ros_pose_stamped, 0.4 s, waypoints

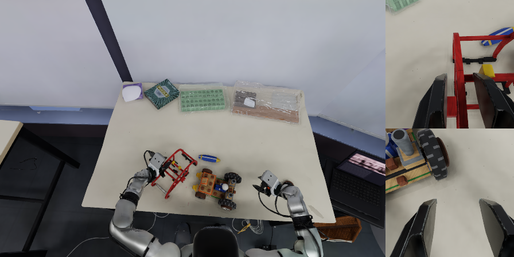R 303 -220 106, 44 56 -71, 78 -62 0, 42. L 384 194 119, 67 -53 -51, -62 -78 0, 25. Camera 71 60 1021, 48 2 -88, 4 -100 0
right_pose: {position: {x: 0.3034, y: -0.2196, z: 0.1059}, orientation: {x: -0.832, y: -0.402, z: -0.344, w: 0.167}}
right_gripper: {position: 0.0421}
left_pose: {position: {x: 0.3841, y: 0.1945, z: 0.1194}, orientation: {x: 0.821, y: -0.287, z: 0.467, w: 0.162}}
left_gripper: {position: 0.0250}

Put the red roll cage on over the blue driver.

right_pose: {position: {x: 0.3040, y: -0.2159, z: 0.1148}, orientation: {x: -0.816, y: -0.421, z: -0.363, w: 0.159}}
right_gripper: {position: 0.0310}
left_pose: {position: {x: 0.3835, y: 0.1954, z: 0.1181}, orientation: {x: 0.821, y: -0.288, z: 0.466, w: 0.163}}
left_gripper: {position: 0.0000}
